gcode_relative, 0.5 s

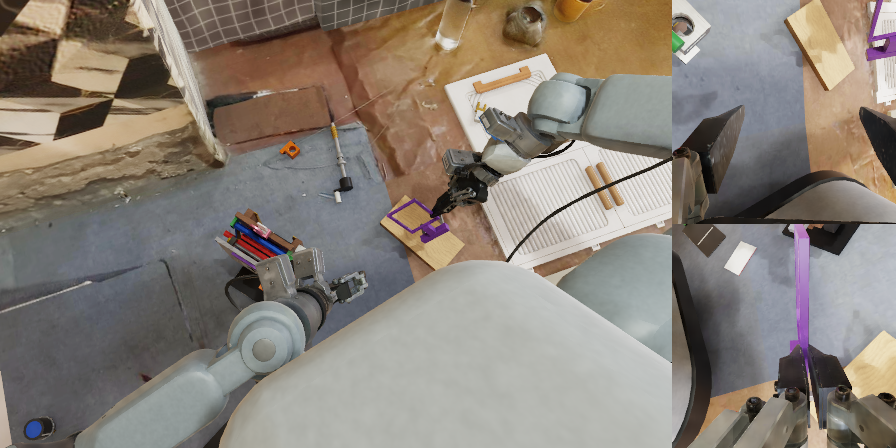R 260 -301 259, -2 66 -75, 86 -37 -35, 5. L 233 -81 309, 18 -51 -84, -33 -84 43, 73. Camera 98 18 1202, 25 -15 -96, -52 -85 0

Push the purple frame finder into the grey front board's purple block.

T1 G91 G1 X7.0 Y66.6 Z19.2 A8.1 B2.9 C-10.3 S0.0
T2 G91 G1 X0.0 Y0.0 Z0.0 A0.0 B0.0 C0.0 S73.7
